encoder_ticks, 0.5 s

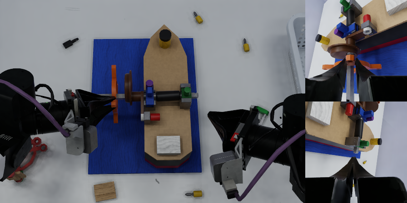R joints 20 57 29 -5 -43 -89, 255 -114 149, 33 85 -40, 54 18 82, 0. L joints -17 77 28 24 57 64, 286 87 133, 23 -95 -23, -75 -2 -66, 14. Camera 4 4 860, 37 0 -93, 2 -100 1
2279,2696,2378,1986,1557,1040,0,1855,2930,2372,2320,2693,2779,14

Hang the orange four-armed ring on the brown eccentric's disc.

2279,2696,2378,1986,1557,1040,0,1840,2934,2400,2319,2690,2777,0
